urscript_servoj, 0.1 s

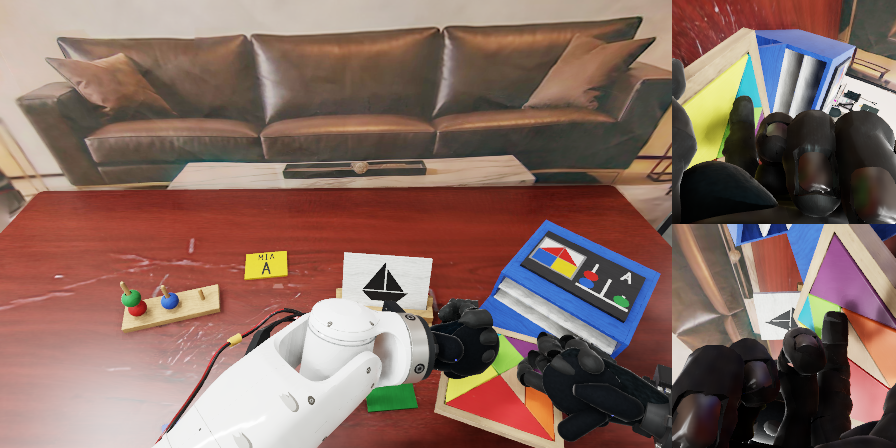R joints -100 -20 64 -94 -106 6 -44, 411 -309 101, 53 -13 -84, -57 -78 -24, 40, tips -60 -128 168, -30 -173 164, -30 -151 102, -14 -149 95, -3 -130 70. L joints 61 -88 -39 -71 141 -26 26, 463 -192 97, 47 -19 -86, 11 -96 27, 40, tips -32 129 203, -15 171 193, -1 133 118, 2 131 100, 14 126 83. Camera 165 -9 616, 73 1 -68, 1 -100 0
servoj([-1.7409, -0.3527, 1.1172, -1.6458, -1.8445, 0.1117, -0.7653]) # right
rq_move(149) # right
set_thumb([-0.060, -0.128, 0.168]) # right
set_index([-0.030, -0.173, 0.164]) # right
set_middle([-0.030, -0.151, 0.102]) # right
set_ring([-0.014, -0.149, 0.095]) # right
set_little([-0.003, -0.130, 0.070]) # right
servoj([1.0710, -1.5381, -0.6858, -1.2429, 2.4685, -0.4495, 0.4472]) # left
rq_move(145) # left
set_thumb([-0.032, 0.129, 0.203]) # left
set_index([-0.015, 0.171, 0.193]) # left
set_middle([-0.001, 0.133, 0.118]) # left
set_ring([0.002, 0.131, 0.100]) # left
set_little([0.014, 0.126, 0.083]) # left

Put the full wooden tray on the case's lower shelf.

servoj([-1.7611, -0.3361, 1.1295, -1.6381, -1.8244, 0.1342, -0.7900]) # right
rq_move(148) # right
set_index([-0.029, -0.173, 0.164]) # right
servoj([1.0359, -1.5843, -0.6513, -1.1932, 2.4508, -0.4346, 0.4642]) # left
rq_move(146) # left
set_thumb([-0.032, 0.130, 0.203]) # left
set_index([-0.015, 0.172, 0.193]) # left
set_little([0.014, 0.126, 0.084]) # left
